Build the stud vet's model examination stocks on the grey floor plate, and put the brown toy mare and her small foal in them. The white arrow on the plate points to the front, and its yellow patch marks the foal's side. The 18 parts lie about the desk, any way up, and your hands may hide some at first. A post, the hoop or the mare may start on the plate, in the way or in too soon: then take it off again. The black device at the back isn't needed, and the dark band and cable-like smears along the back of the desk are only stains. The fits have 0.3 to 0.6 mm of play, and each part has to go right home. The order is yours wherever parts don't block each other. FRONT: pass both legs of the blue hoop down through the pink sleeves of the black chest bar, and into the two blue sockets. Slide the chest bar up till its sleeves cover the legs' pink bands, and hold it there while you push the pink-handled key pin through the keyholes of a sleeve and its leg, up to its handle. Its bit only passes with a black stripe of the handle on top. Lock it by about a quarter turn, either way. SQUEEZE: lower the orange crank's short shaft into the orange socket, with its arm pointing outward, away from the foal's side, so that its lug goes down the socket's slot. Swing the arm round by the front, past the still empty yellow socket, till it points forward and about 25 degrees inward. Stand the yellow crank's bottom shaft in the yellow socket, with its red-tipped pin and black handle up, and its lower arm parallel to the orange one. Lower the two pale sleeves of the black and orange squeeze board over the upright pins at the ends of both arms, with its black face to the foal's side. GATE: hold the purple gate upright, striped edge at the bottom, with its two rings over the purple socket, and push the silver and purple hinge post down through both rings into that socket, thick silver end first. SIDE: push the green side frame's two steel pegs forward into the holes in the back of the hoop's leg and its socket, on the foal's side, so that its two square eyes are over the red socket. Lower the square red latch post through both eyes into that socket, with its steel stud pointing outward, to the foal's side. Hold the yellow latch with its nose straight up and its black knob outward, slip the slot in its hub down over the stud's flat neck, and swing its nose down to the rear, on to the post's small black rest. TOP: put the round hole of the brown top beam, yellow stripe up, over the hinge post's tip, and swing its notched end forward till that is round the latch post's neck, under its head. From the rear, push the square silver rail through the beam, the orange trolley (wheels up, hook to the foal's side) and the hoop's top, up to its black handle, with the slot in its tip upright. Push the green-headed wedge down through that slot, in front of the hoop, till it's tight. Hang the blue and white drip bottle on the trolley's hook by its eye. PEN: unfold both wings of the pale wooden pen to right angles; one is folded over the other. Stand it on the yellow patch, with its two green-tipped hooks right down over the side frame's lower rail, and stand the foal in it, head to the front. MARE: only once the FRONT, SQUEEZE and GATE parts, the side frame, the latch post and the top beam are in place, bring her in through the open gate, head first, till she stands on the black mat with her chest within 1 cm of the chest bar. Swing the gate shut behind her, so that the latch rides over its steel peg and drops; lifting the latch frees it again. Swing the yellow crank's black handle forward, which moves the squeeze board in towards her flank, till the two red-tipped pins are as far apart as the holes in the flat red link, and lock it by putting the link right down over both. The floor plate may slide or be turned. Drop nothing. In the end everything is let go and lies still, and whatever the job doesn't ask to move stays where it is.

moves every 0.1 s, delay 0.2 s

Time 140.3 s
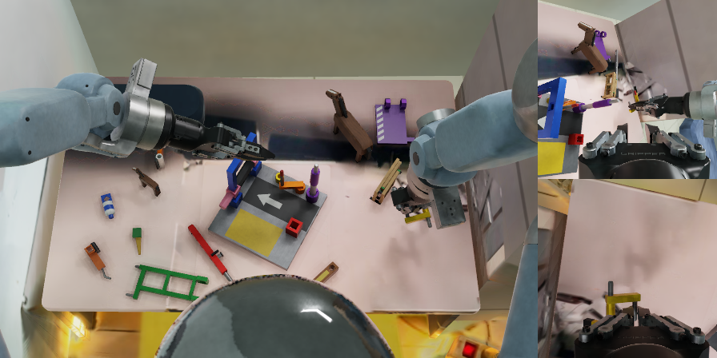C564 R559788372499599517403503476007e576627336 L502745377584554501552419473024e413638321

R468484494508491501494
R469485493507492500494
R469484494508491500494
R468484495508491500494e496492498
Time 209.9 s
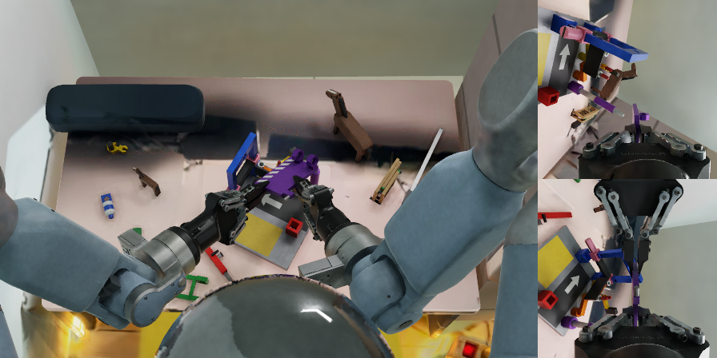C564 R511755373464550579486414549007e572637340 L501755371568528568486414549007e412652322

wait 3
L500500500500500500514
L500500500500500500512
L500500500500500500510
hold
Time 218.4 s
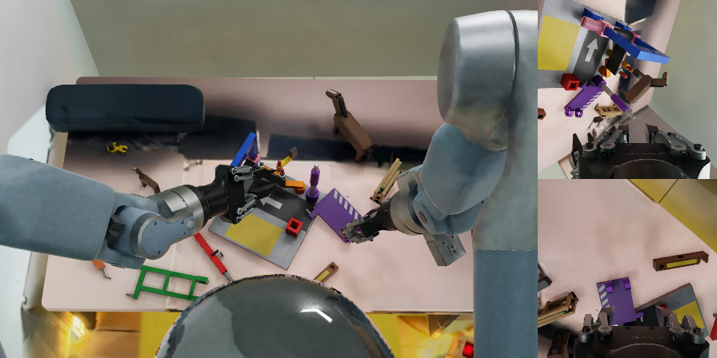C564 R540785364469592526421490439057e555626338 L503754374565552555494431572022e412635320

R512515500503492493500e504512504 L490490488515504507500
R507506500501499497500e523503500 L491490489515503507500e498500499
R501500503 L491490489516503507500e498502500
L490490488516503507500
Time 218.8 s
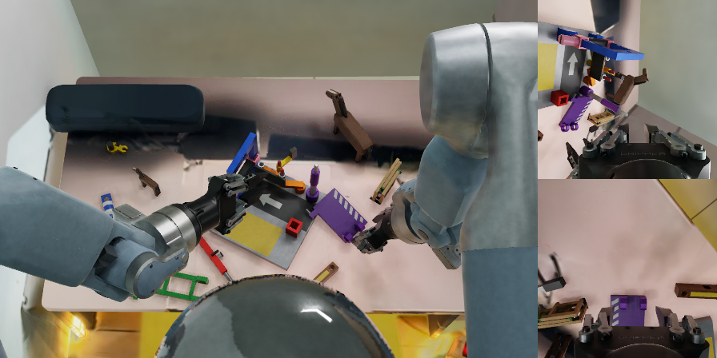C564 R544791364475593528428501430057e555631340 L499748369562544565508414551022e413633320

Re522499498 L489491488515503507500
Re529500497 L490491488515503507500
L491492489514503506500
L493494490512503505500
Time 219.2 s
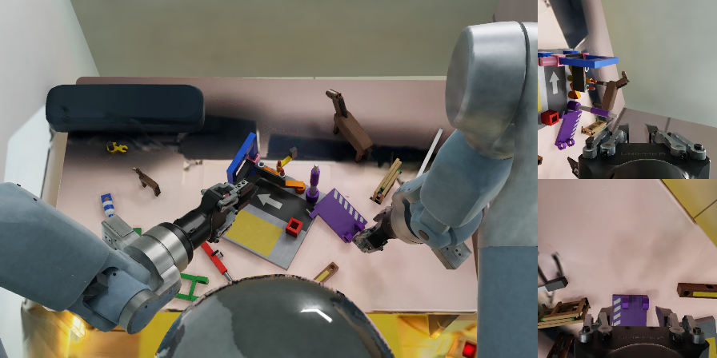C564 R544791364475593528428502430057e561631339 L496743366561536571518407531022e414634320

Re522501496 L493496492509502505500e511501505
Re529502495 L496499494504501503500e513498505
L498499496504501502500
R498500500 L496496498506501502500
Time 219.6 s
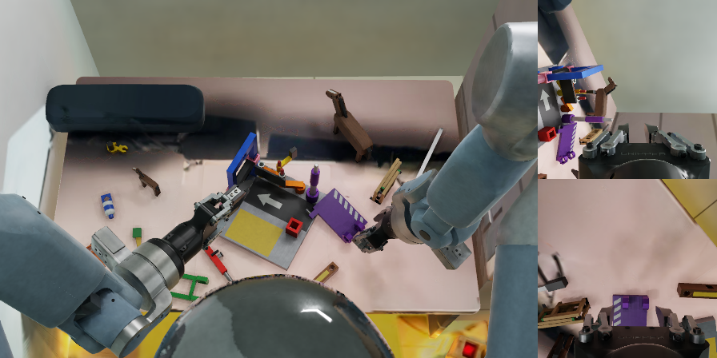C564 R544791364475593528428502431057e568631339 L494741363561531573525405519022e415635321

L496498496506501503500
Re515502496 L496497496505501503500
Re518502496 L496497495505502503500
L497498496505501502500
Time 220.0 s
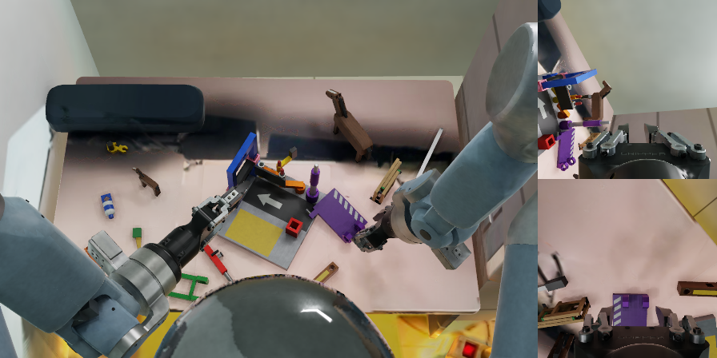C564 R544791364475593528428502430057e572631338 L493739362561526575529405510022e417636322

L498500498
L499501499e504500501
Le505498501
hold
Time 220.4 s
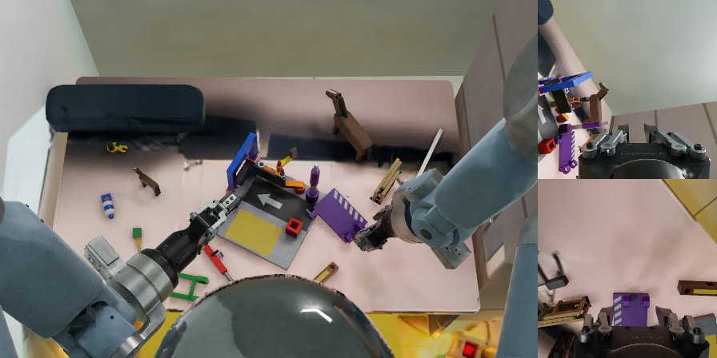C564 R544791365475593528428502431057e575631337 L492738361561524575531405506022e417637322

hold
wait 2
R497507503499499500500
R494513505498499501500
R494513506
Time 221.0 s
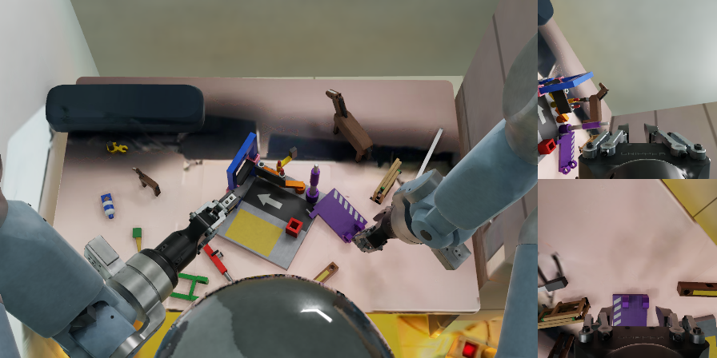C564 R543793364475593527428500430057e575633338 L492738361561524575531405506022e418637323

R496511506
R496510504
R496508504
R497506504e503507501
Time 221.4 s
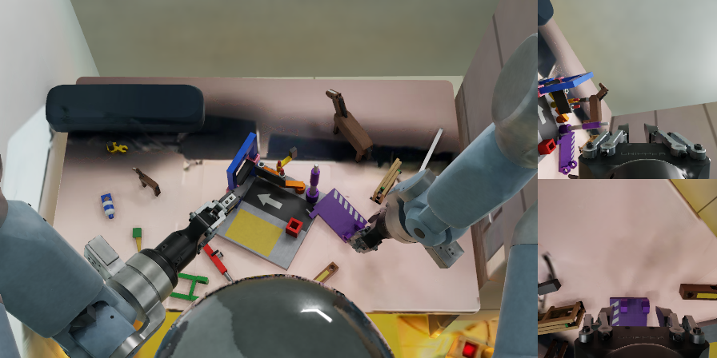C564 R542797366474593526428500430057e575637339 L492738361561524575531405506022e418637323

R498503503e505505500
R499503503
R499505503
R499505503
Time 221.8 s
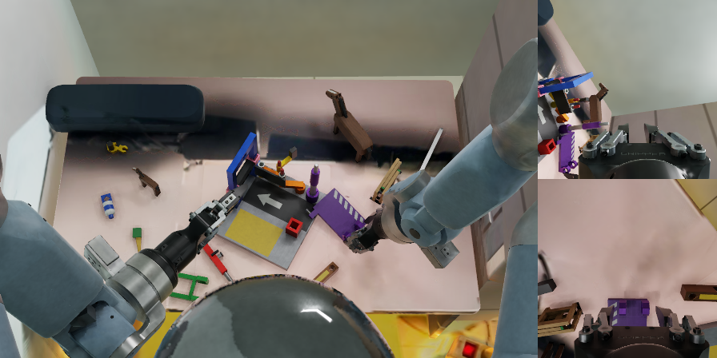C564 R541799366474593526429499430057e575640339 L492738361561524575531405506022e418637323

R499504503
R498503503
R498502502500499500460
R499500502500499500460
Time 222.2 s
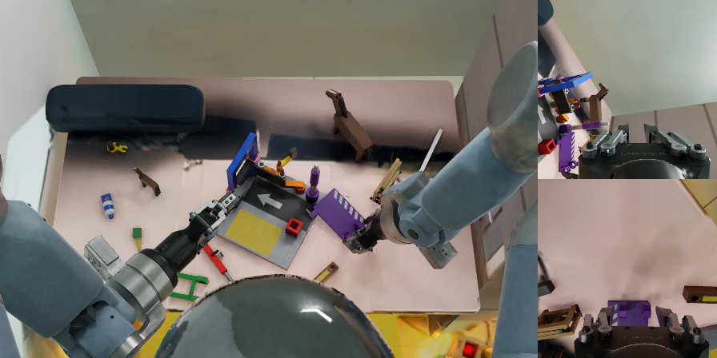C564 R541801367474593526428499430057e575641340 L492738361561524575531405506022e418637323

R499499502500500500460
R499499501500500500460
R499500501500500500460
R499500502500499500460
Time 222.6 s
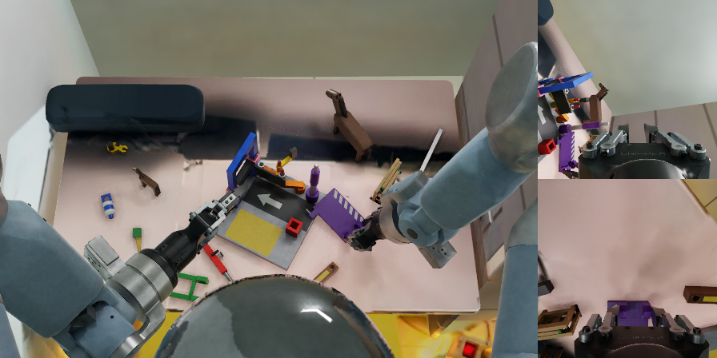C564 R540801367474593526429499430042e575642340 L492738361561524575531405506022e418637323

R499499502
R500499501
hold
hold
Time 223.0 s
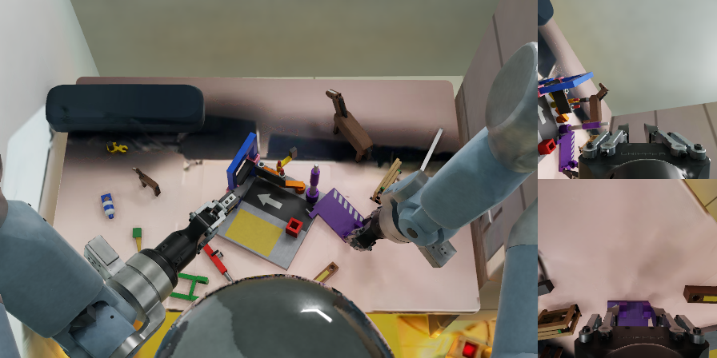C564 R540801367474593525429499430042e575640339 L492738361561524575531405506022e418637323

R500485501
R500471500
R502470490500494499490
R505477477499488497490
R508482469498484495490
R507483468497483495490
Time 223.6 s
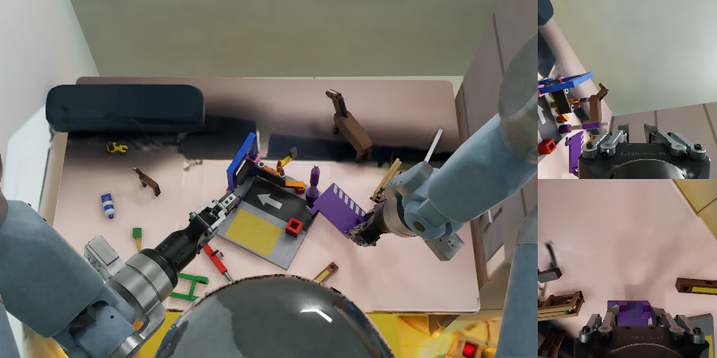C564 R541791363474594523436500424042e575631337 L492738361561524575531405506022e418637323

R505490480498490497490e507488494
R504489483499490498490e511488492
R502484480499485498490
R499476483500482497490
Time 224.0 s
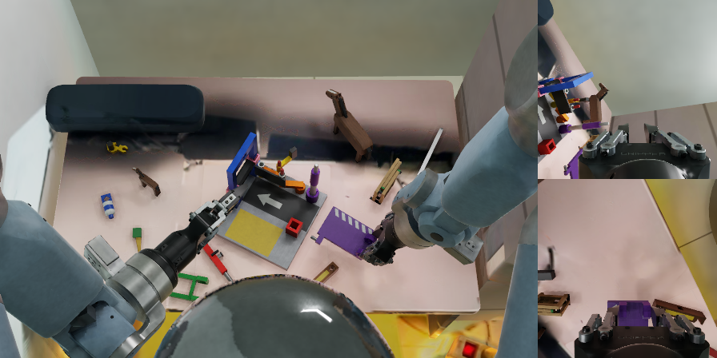C564 R544786353475596515452502412042e573623335 L492738361561524575531405506022e418637323

R496473490502482498490e501473487
R490467504503482499490e507472483
R485463513504483501490
R477458526506483503490
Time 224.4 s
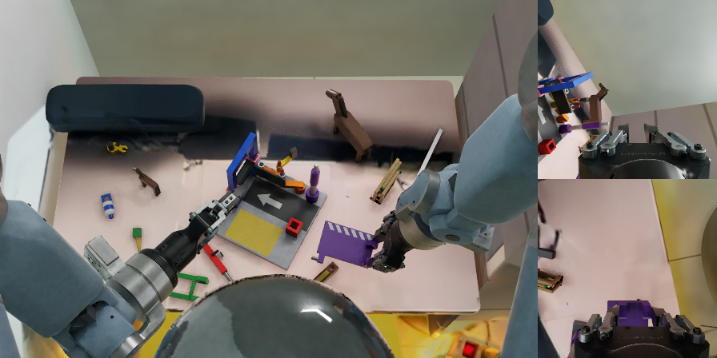C564 R543776348475596509478504403042e573613330 L492738361561524575531405506022e418637323

R476459529506484504490
R473461535505484505490e508483486
R472463536503483505490e510490490
R469466538501484507490
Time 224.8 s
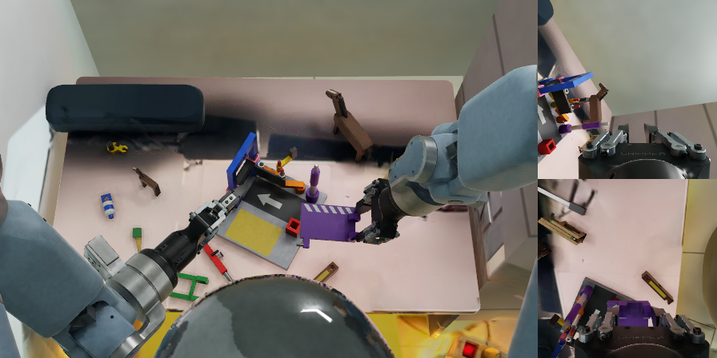C564 R533760357467594508502509400042e573605325 L492738361561524575531405506022e418637323

R468468537499484508490
R477479529499488506490
R485489521499493504490
R491494511499495502490
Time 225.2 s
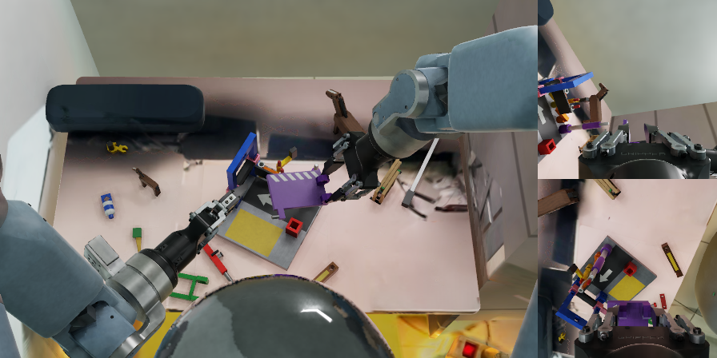C564 R520748368457590498523508403042e574604324 L492738361561524575531405506022e418637323

R491495509499496502490
R492495507499497502490e505507503
R494497507499498501490e506507503
R495496506500498501490
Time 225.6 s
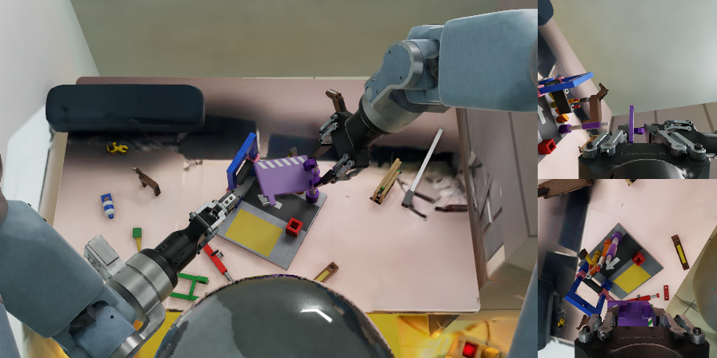C564 R517746371455589492529506404042e574607326 L492738361561524575531405506022e418637323

R495496506500498502490
R495496505499498502490
R496497505
R496498504
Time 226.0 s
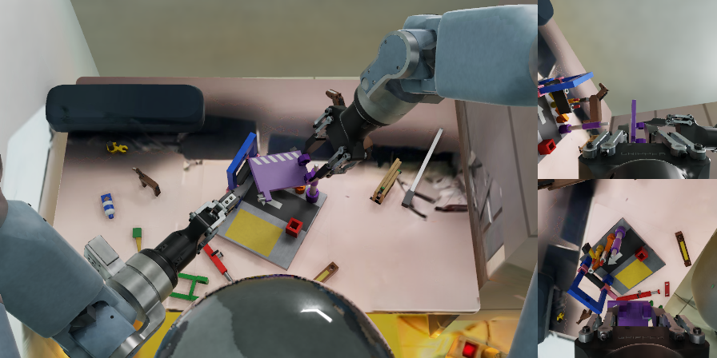C564 R515745372454588490531505405042e575608327 L492738361561524575531405506022e418637323

R497499501
hold
hold
hold
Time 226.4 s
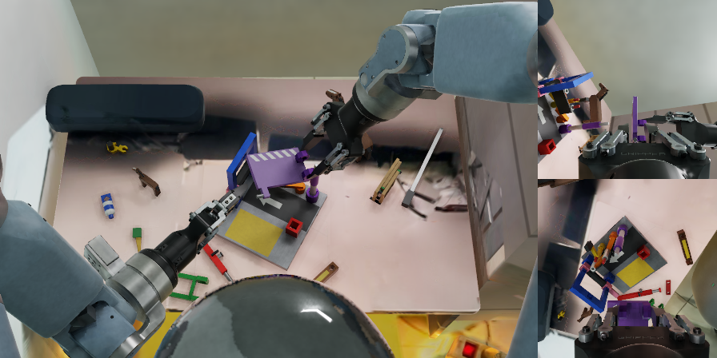C564 R515745373454588490531506405042e575609327 L492738361561524575531405506022e418637323

L505503505
L509505510501501501500
L510504511
L508503510
L507503508
L507502507
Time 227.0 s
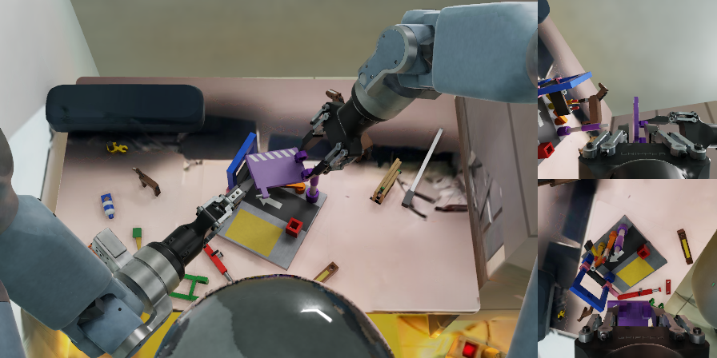C564 R514745373454588490531506405042e575609327 L495740365561525575532405505022e420638324

L504501505
L504501505
L505502505
L506502506
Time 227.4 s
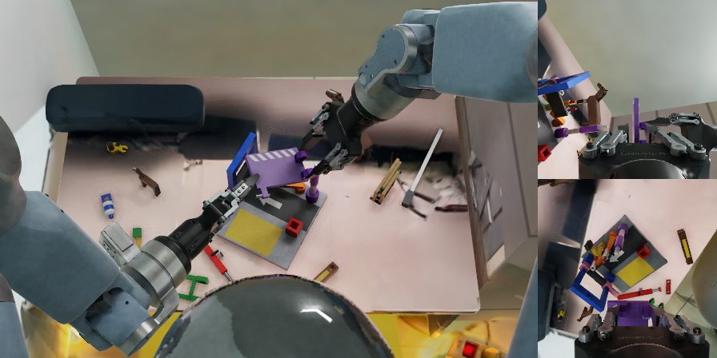C564 R514745373454588490531506405042e575609327 L496741367561525575532405505022e422638324

L505502505
L503501504
L501501502
L500501501500500500477
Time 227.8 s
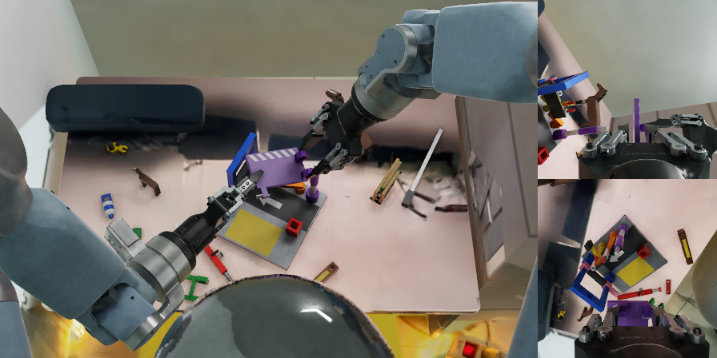C564 R514745373454588490531506405042e575609327 L498741368562524575532405505022e423639325

L501501500500500500477
L501501500500500500487
L500501500500500500494
L500501500500500500494
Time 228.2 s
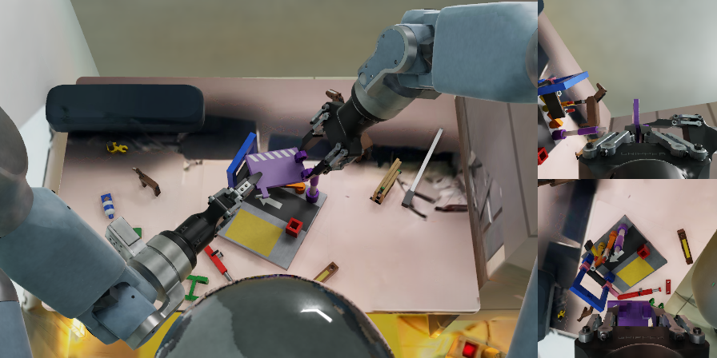C564 R514745373454588490531506405042e575609328 L498741368562524575532405504007e423639325

L500501500500500500494
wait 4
R500500500500499500514
R500500500500499500512
R500500500500499500510
hold
hold
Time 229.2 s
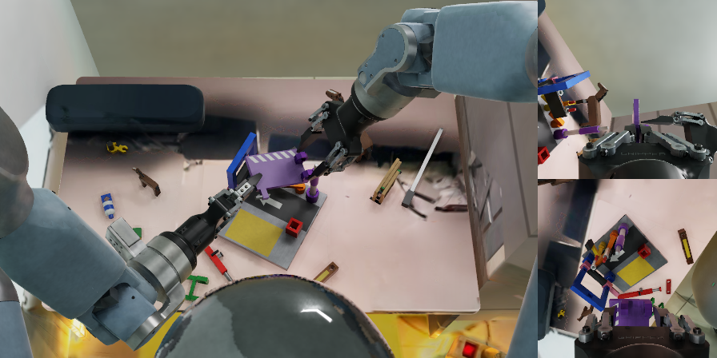C564 R514744373454588490532506405052e575609327 L498742368562525575532405505007e423639325

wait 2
R507488501
R514475502
R509474505498509500470
R500482502495516500470
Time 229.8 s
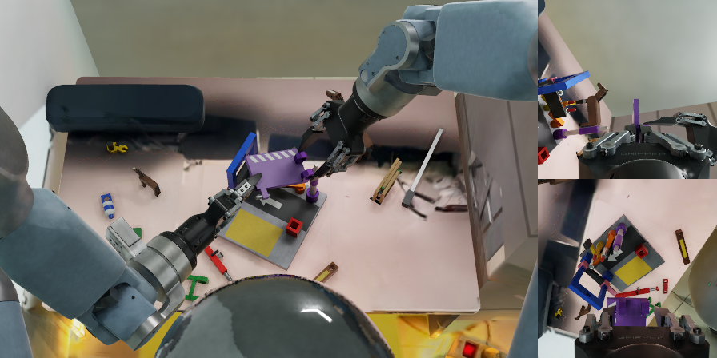C564 R516740374454588489533505406052e576607326 L498741368562524575532405505007e422639325

R495489498494517500479 L497500500496493498494
R492491498494517500494 L495500500493486495494
R490492498494518500500 L497501495491485493494
R490492499494518500500 L497502494491485493494
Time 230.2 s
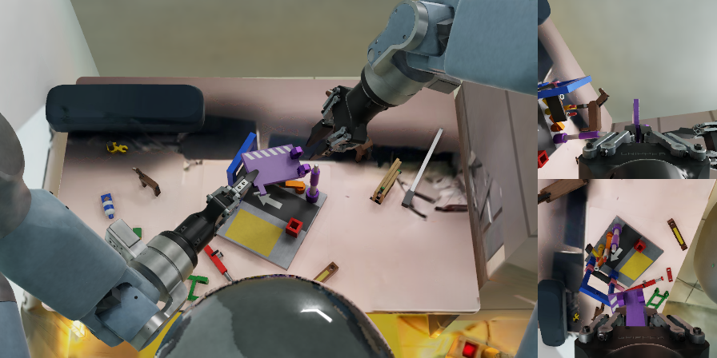C564 R515734374452588493509497400023e578603322 L496741370554526580528405511007e420641324

R491493499494517500500 L496501495492485493494
R491494499494517500500 L498501494491485493494
R491496498494518500500 L497501494491485493494
R490497498494518500500 L498499494492485492494
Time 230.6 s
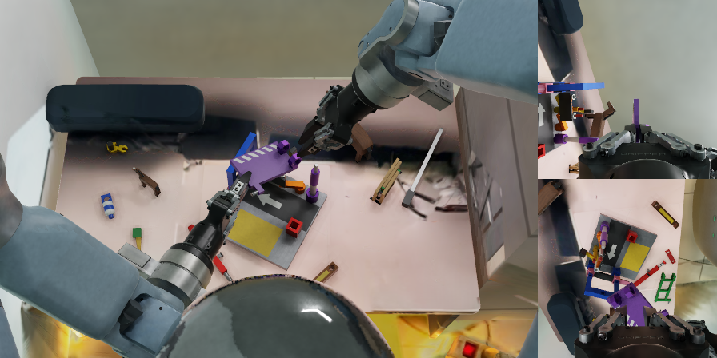C564 R511732374451587499479487403023e578600320 L493742369535532588513405529007e414648322

R490499497494517500500 L497501495492485492494e505510503
R490500498494517500500 L498501495491485493494e513504506
R491500497493517499500 L501499496492487493494
R491500497493517499500 L500499496493486492494
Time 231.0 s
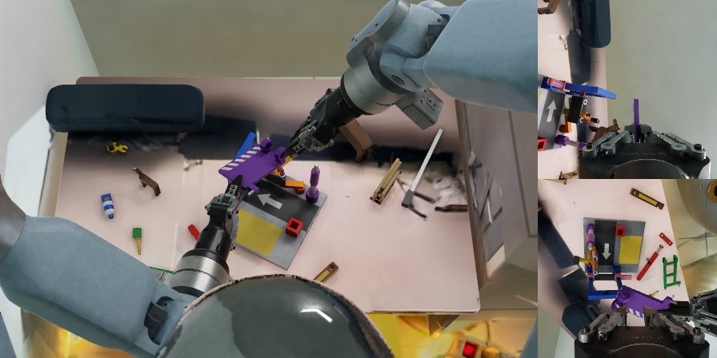C564 R507731374452588503456479412023e577599319 L490742368519539590497408540007e412654322

R490499499494517500500 L497501496492485491494e511501505
R491500498494517500500 L500501496492487489494e517491507
R491500498494517499500 L502496499495488489494
R491500497494517499500 L499499499494487489494
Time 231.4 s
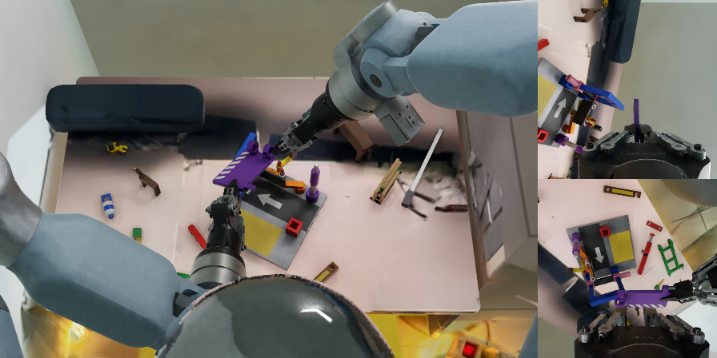C564 R503731374454588507435472429023e575598319 L488742367506547588476415546007e414655323

R491500497494517500500 L500501498493487488494e504497501
R492500497494517500500e499500501 L499500499494487487494e505492502
R491500498493517499500e499501501 L500497501495488488494
R490500497493517500500 L499499500495488488494
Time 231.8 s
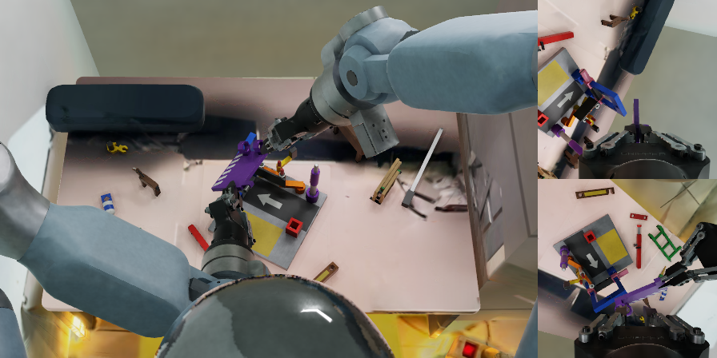C564 R500731373457590512419467452023e573597319 L487743366498554584453425546007e416655324

R491502498494517500500 L499500500494487488494
R491503498494517499500 L498502498493487488494e501493500
R491504498494517499500e498504505 L499500500494487487494e503486501
R491504499494517499500e502508506 L499498501495488488494
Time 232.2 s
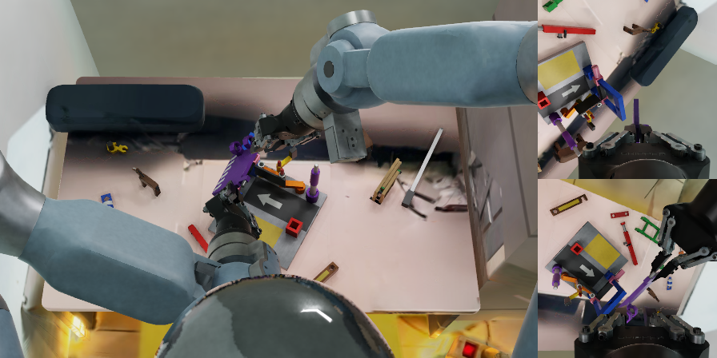C564 R496732373461591513409464479023e571597320 L485743365492562578432439541007e414655323

R492504498494516500500 L499499500495488489494
R492503499495513500500 L499500500496490491494e502488500
R494503499496511500500 L500501499496492492494e506481501
R495503500496510500500e507509506 L499498501497493494494
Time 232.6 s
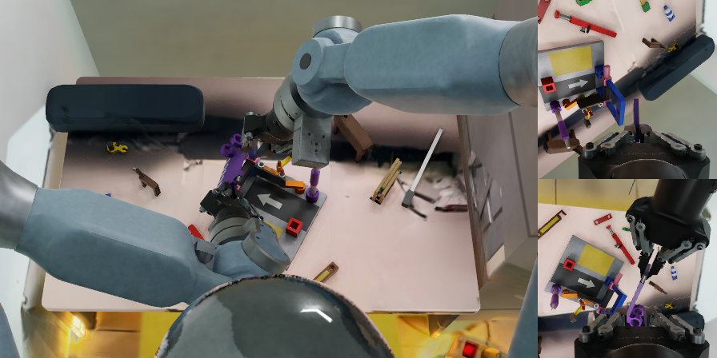C564 R492733372465593515407464505023e569600322 L485743365490569572416455531007e413651323

R496503499496510500500e510512507 L498500500497493494494
R494502499496511501500 L500500500497492493494e501487499
R495501499497508500500 L500501499497494494494e505481500
R498501500499503499500 L501498502
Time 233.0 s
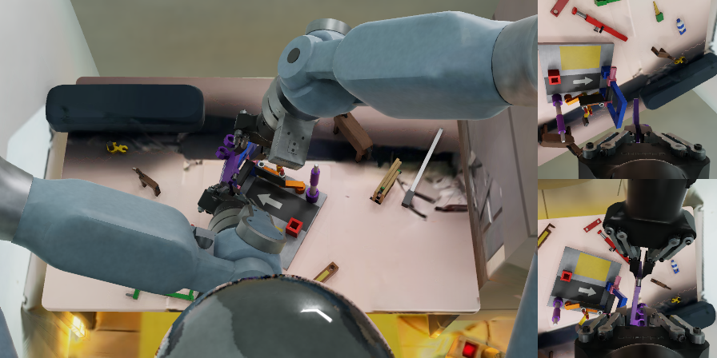C564 R490734372467593515409465521023e569602324 L484743365489573568409465523007e414646322

Re506505502
Re507505502 L500502499
L500502499
hold
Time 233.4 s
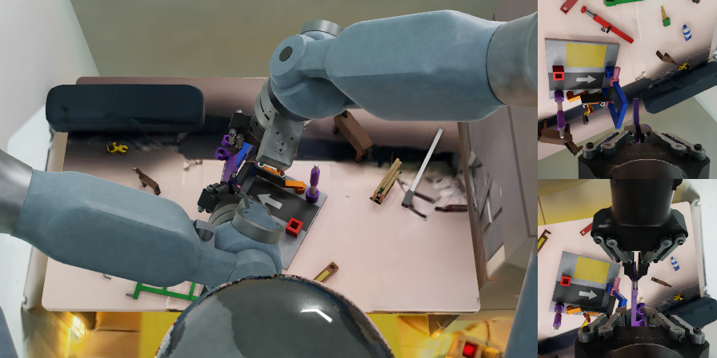C564 R489734372468594515409466522023e569603324 L484742365489573568409465523007e415644323

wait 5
R497507500
R495513500
R494513499
R495510501e502513509
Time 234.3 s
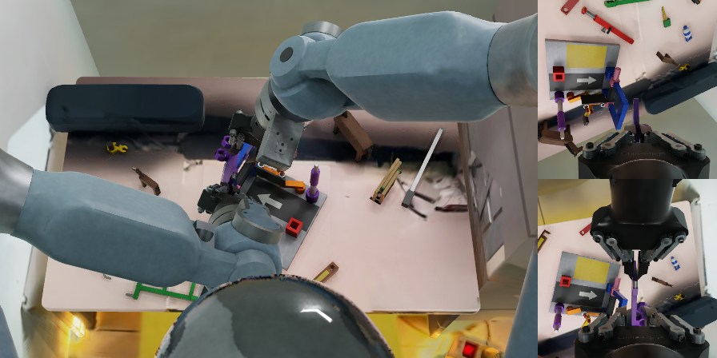C564 R489737372468594515409466523023e570605326 L484743365489573568409465523007e415644323

R496509502e505515509
R496508501
R497504501
R498503501
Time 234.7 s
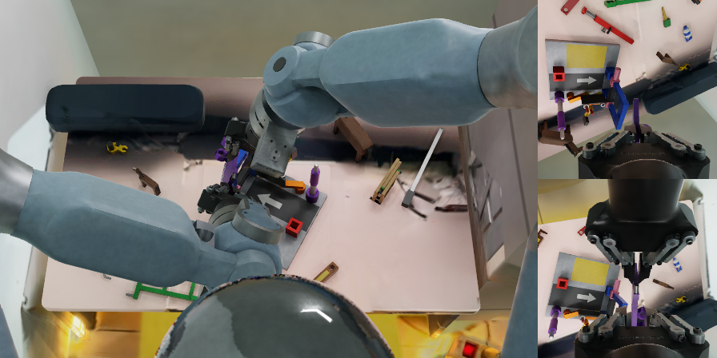C564 R487741372468594515409466523023e570609329 L484743365489573568409465523007e415644323

R497505501e505510505
R497506500e506513506
R497506500
R498504501
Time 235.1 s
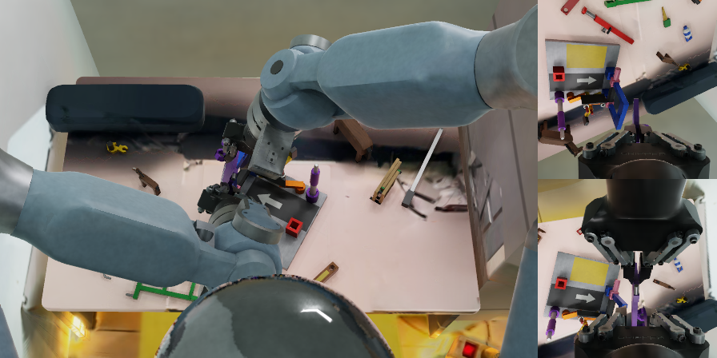C564 R487743372468594515409466522023e570611330 L484743365489573568409465523007e415644323

R499502501
hold
R498500500500500499478
R498500500500500499478
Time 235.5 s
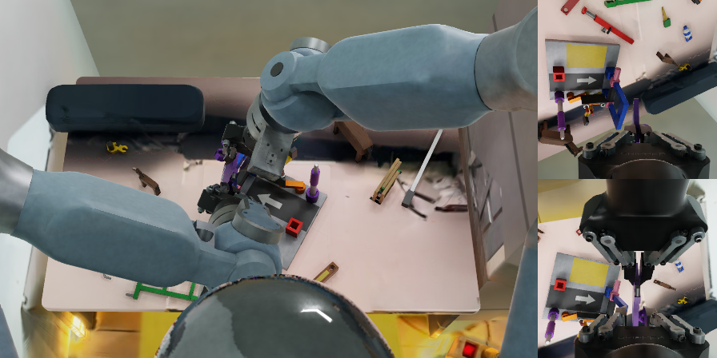C564 R486744373468594515409466523023e571613331 L484743365489573568409465523007e415644323

R499500500500500500487e503503501
R500499500500500500494e505504501
R500499500500500500494
R500499500500500500494
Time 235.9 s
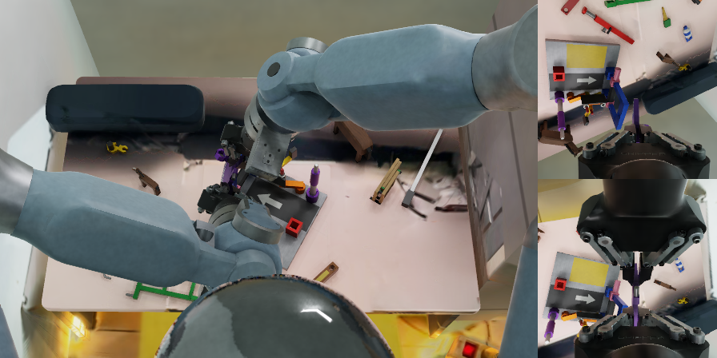C564 R486744373469594515409466523007e570613331 L484743365489573568409466523007e415644323

R499499500
R499499500
R500499500
R500499500
R499499500e489490497
R499499500e478481494
R500499500e472478492
Re471479491
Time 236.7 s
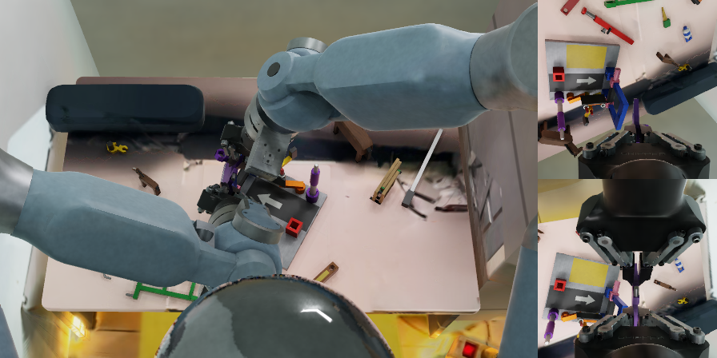C564 R486744373469594515409466523007e567611330 L484743365489573568409465523007e415644323

Re469481491
Re468482490
Re468484490
Re473488491
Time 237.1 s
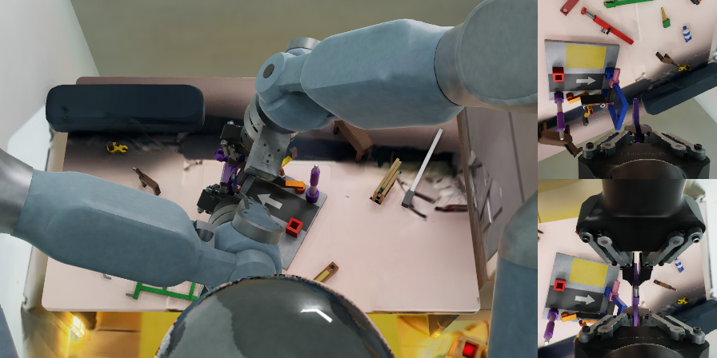C564 R486744373469594515409466523007e556604326 L484743365489573568409465523007e415644323

hold
hold
hold
hold
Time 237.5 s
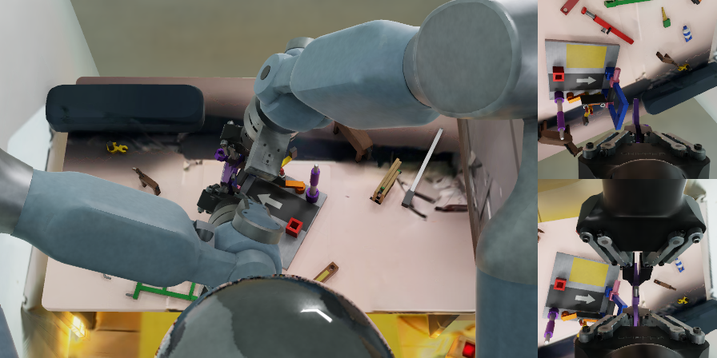C564 R486744373469594515409466523007e548600324 L484743365489573568409465523007e415644323

hold
L500500500500500500514
L500500500500500500512
L500500500500500500510
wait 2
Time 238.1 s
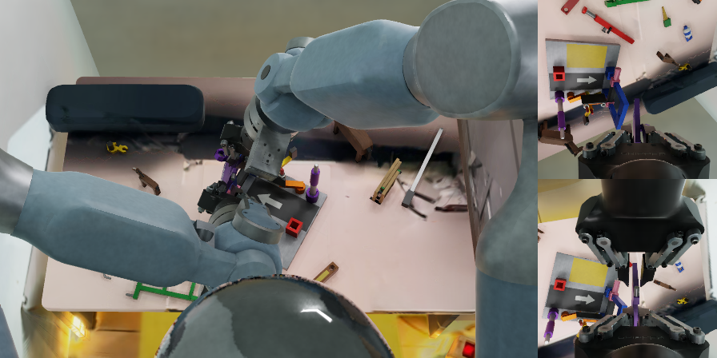C564 R486744373469594515409466523007e548600324 L484743365489573568409466523017e415643323

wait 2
L500490490
L501480481
Re522508507 L495487482505505501513e508473498
Re528512509 L485499488510510502513e510474498
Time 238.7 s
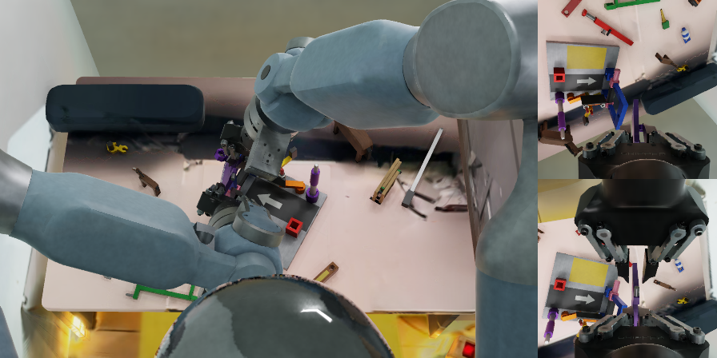C564 R486744373469594515409466523007e550601324 L484739361489573568409465522017e415641322

R514503498504496498494 L480510491509513505509
R528505497509491495494 L485514494506513505500
R528505496507494495494e525501498 L489511497504509503500
R529505495506494494494e531505500 L497509500500509502500
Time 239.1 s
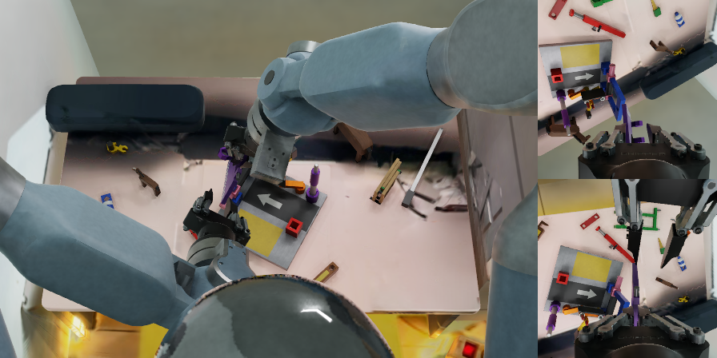C564 R491744373471594520406468513007e557602325 L481740359500563578415459533030e416634321

R530506493507491494494 L506509504498513502500e495484493
R525506492505492495494 L503505507499510502500e497485494
R528507492504492495494e519502498 L505503510497509502500
R532509491506490493494e523504498 L514503511494511501500
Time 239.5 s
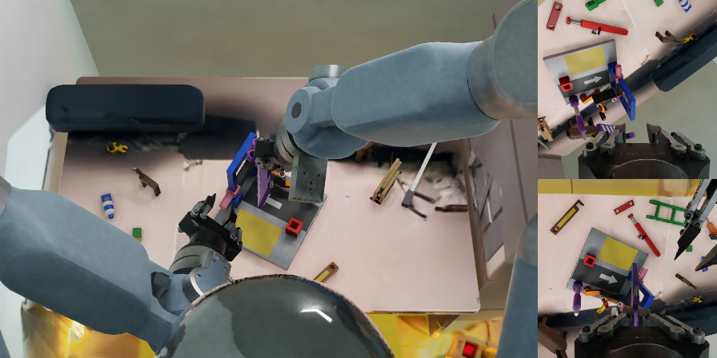C564 R504746372477593527403476498007e565602324 L483744359512565575423458549030e414630319

R528510489504492494494 L511500513496509501500
R525512484501491494494 L511501514496509500500
R529512485501489493494 L515505513494511500500
R526511486500491494494e513503499 L510503515496508500500
